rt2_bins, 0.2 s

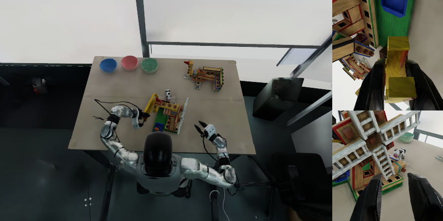R 270 -203 168, 72 69 -8, 69 -72 8, 29. L 337 104 107, 26 -66 -71, 16 75 -64, 20. Camera -180 -18 1139, 48 0 -88, 4 -100 2

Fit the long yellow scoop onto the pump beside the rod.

0 131 141 119 133 130 146 113 129 119 137 103 142 135 255
